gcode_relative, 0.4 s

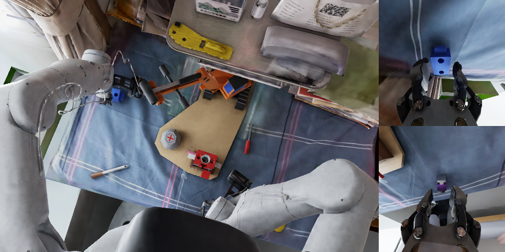R 171 -116 37, 7 -3 -100, -33 -94 0, 41. L 434 346 40, -1 3 -100, -100 -10 1, 54. Camera 218 8 1192, 16 4 -99, 27 -96 0

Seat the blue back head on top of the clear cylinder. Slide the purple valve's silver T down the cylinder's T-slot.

T1 G91 G1 X-0.4 Y-0.6 Z-4.5 A0.0 B0.0 C0.0 S40.1
T2 G91 G1 X-0.1 Y0.2 Z-6.2 A0.0 B0.0 C0.0 S54.2
